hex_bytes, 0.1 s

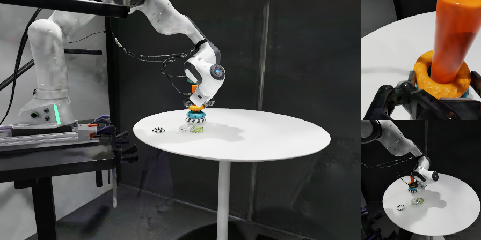R 79 264 1410, -21 56 80, 97 3 23, 85. Camera 345, 0 23 97, 100 0 0

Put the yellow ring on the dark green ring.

8008008008008008007BB
